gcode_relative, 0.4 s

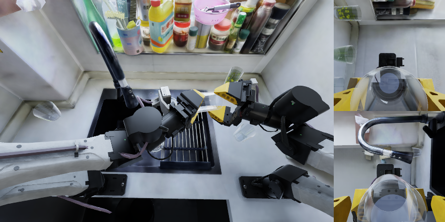R 213 -77 254, 33 94 -1, -1 -1 -100, 82. L 203 -27 255, 64 -77 -2, 1 -2 100, 60. Camera -20 59 584, 51 1 -86, 2 -100 0

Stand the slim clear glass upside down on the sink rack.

T1 G91 G1 X-0.1 Y-0.3 Z0.2 A0.0 B0.1 C0.2 S41.3
T2 G91 G1 X0.0 Y0.1 Z0.3 A0.0 B0.0 C0.0 S45.1
